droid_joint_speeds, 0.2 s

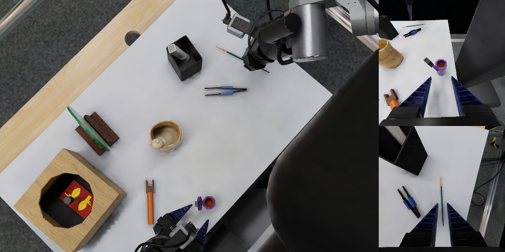R joints -14 -57 48 -99 -31 43 -56, 303 -298 47, 37 9 -92, 26 -97 0, 24. L joints -13 51 -70 -80 -32 -30 52, 117 93 44, 0 -84 -54, -100 0 0, 53. Camera 176 60 995, 11 -12 -99, -74 -68 0

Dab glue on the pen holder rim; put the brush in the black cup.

[1.37, 0.18, -0.67, -0.14, 1.73, -1.31, 0.57, 0.76, 0.00, 0.00, 0.00, 0.00, 0.00, 0.00, 0.00, 0.47]
